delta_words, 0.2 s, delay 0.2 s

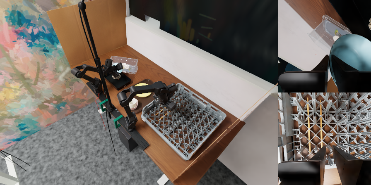R 202 921 685, 28 95 10, 63 -10 -77, 13. L -194 965 1204, 59 40 70, -73 63 26, 4. Camera 1100, 0 75 67, 100 0 0

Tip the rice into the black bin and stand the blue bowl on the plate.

R right 0 close 1 L right 30 up 36 near 10 tipnear 17 ccw 6 tipright 15 close 4
